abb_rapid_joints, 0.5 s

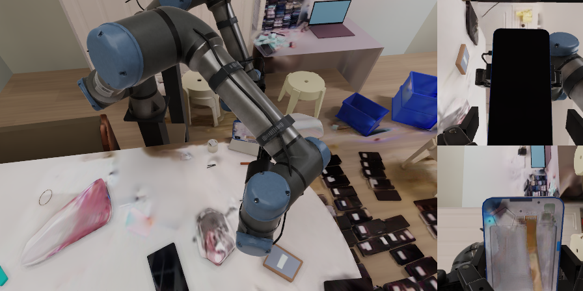R joints -133 -141 -63 -157 147 -92, 455 -536 184, 17 99 0, 0 0 -100, 75. L joints -130 -146 -91 56 54 -91, 410 -497 185, 24 -97 0, 0 0 100, 87. Camera 339 -1005 687, -3 65 -76, 100 5 0
T_ROB_R: MoveAbsJ [-133.1,-140.6,-62.8,-157.1,146.9,-91.5], vmax, fine, tool0;
T_ROB_R: g_MoveTo 75.2;
T_ROB_L: MoveAbsJ [-130.4,-145.6,-90.9,56.1,54.3,-90.6], vmax, fine, tool0;
T_ROB_L: g_MoveTo 87.4;

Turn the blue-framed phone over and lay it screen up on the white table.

T_ROB_R: g_MoveTo 35.3;
T_ROB_L: MoveAbsJ [-132.4,-147.9,-85.5,52.9,56.8,-90.6], vmax, fine, tool0;
